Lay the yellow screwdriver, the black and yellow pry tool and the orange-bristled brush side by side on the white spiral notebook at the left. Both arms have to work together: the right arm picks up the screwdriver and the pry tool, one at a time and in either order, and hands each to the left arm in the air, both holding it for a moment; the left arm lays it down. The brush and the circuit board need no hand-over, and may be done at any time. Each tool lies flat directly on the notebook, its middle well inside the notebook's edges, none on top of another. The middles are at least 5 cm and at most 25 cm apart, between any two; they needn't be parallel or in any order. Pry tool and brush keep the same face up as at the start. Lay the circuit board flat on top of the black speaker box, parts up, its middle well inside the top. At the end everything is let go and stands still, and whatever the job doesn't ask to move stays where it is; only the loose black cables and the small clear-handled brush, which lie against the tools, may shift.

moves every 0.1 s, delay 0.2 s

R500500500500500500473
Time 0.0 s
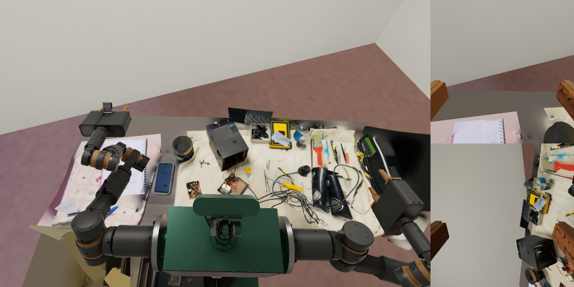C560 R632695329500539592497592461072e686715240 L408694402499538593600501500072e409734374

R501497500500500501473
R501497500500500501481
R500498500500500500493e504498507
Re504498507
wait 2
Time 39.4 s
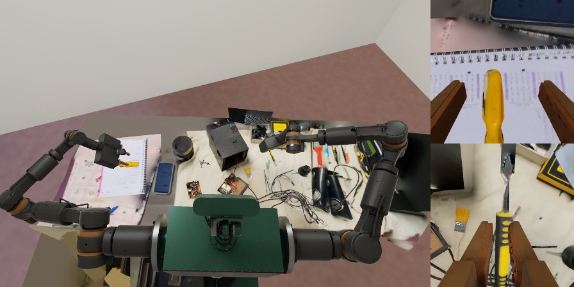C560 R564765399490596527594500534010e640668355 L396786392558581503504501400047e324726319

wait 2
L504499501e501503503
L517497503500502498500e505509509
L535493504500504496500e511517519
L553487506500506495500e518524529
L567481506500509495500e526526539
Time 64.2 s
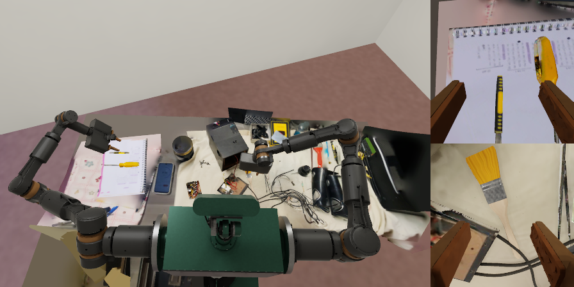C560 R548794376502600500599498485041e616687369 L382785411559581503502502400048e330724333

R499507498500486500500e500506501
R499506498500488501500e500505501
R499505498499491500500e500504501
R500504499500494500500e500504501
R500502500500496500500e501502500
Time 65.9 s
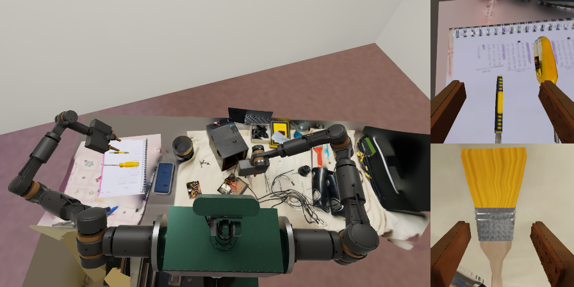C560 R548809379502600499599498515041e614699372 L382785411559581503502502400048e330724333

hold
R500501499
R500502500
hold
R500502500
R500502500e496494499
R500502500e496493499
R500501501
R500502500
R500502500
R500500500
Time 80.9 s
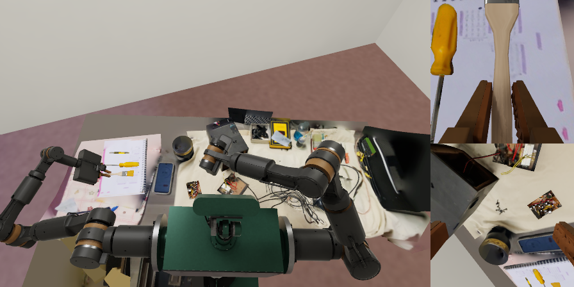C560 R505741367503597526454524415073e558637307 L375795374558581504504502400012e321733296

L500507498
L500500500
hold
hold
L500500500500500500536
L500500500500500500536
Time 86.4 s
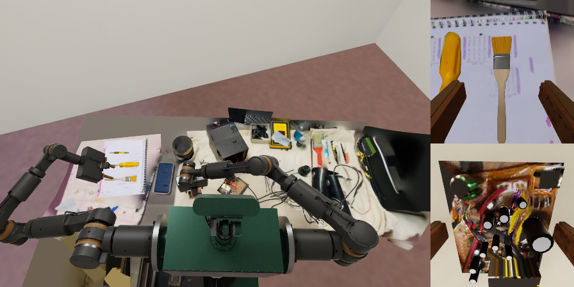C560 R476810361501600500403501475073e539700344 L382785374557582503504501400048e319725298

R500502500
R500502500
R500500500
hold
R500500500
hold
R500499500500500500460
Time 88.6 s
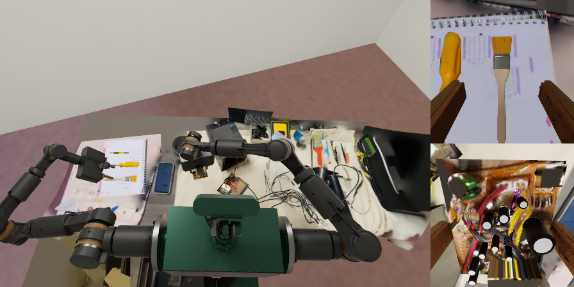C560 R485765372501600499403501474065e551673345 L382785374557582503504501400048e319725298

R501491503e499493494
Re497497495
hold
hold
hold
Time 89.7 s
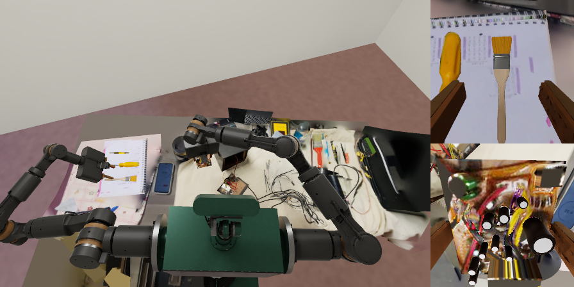C560 R495759392499600500401499487065e557671348 L382785374557582503504501400048e319725298

R544522538499512499490e518518517
R524512520500506499490e509510509
R511505509
hold
hold
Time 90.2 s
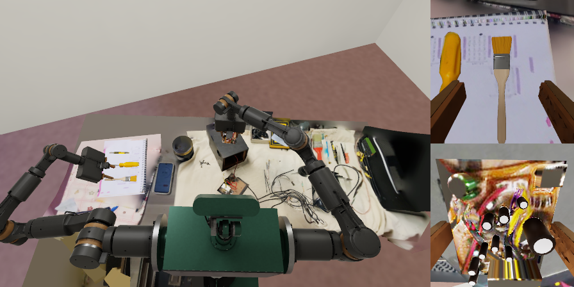C560 R519770416501600500400501510065e568682360 L382785374557582503504501400048e319725298

hold
hold
R500501500
R500502500
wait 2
R500501500
R500502500
hold
R500502500
hold
R500502500
hold
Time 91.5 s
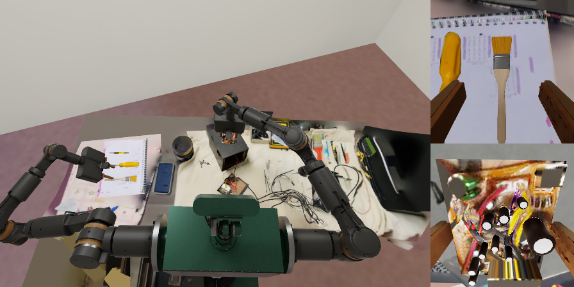C560 R519770416501600500400501510065e568683360 L382785374557582503504501400048e319725298

R500502500
hold
R501501500
R500500500
hold
hold
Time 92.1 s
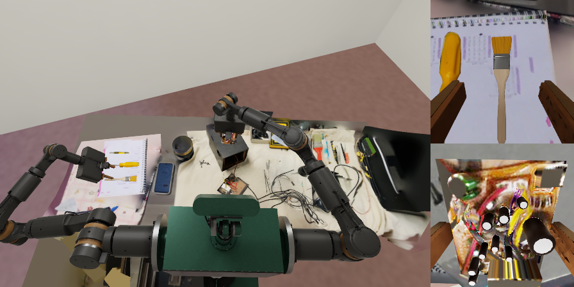C560 R518771416501600500400501509065e568683360 L382785374557582503504501400048e319725298

hold
R500501500500500500514
R500501500500500500508
R501500499500500500506
R500500499
hold
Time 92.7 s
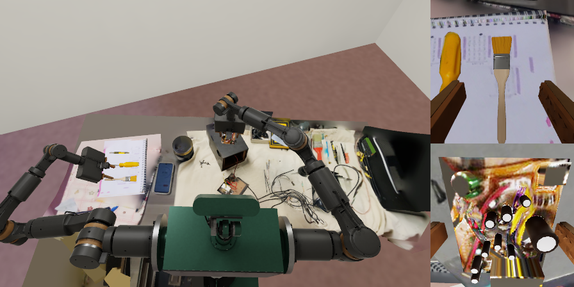C560 R519771417501600500400501510074e568683360 L382785374557582503504501400048e319725298

hold
R500483500
R500465500
R504457488
R509456475
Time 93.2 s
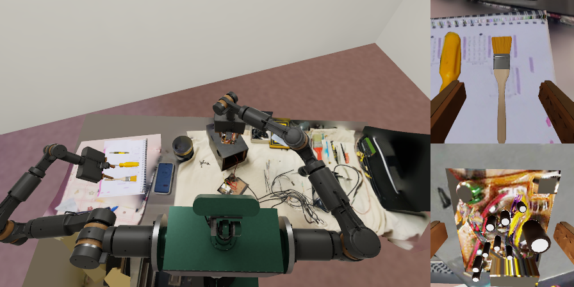C560 R518765415501600499400501509074e569679359 L382785374557582503504501400048e319725298

R508473484
R503492497e500490494
Re496498497
hold
hold
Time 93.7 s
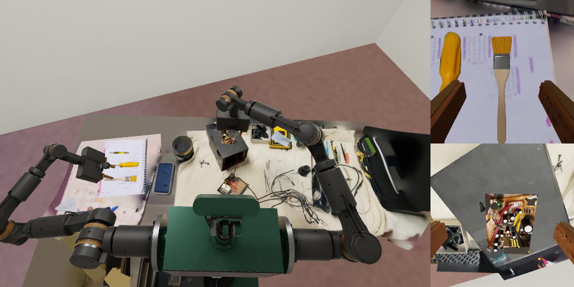C560 R521754408501600499400501509074e573668356 L382785374557582503504501400048e319725298

hold
hold
hold
hold
hold
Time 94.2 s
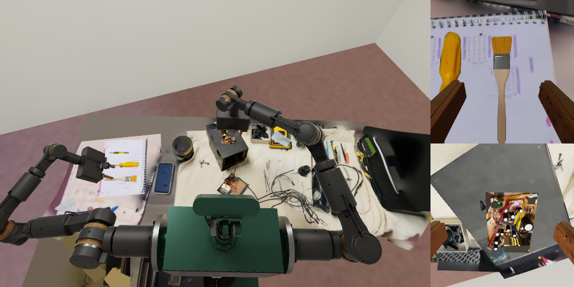C560 R521754409501600499400501509074e573668356 L382785374557582503504501400048e319725298

hold
hold
hold
hold
hold
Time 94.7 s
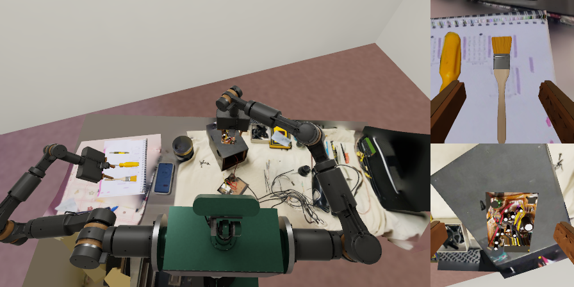C560 R521754409501600499400501509074e573668356 L382785374557582503504501400048e319725298

hold
hold
hold
hold
hold
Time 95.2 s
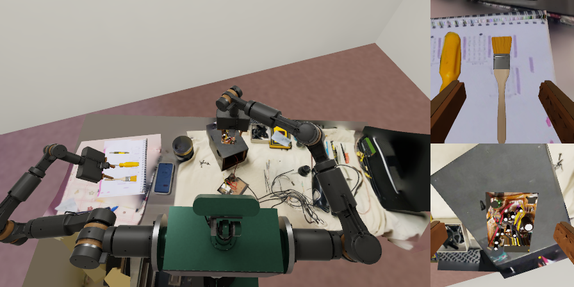C560 R521754409501600499400501509074e573668356 L382785374557582503504501400048e319725298

done
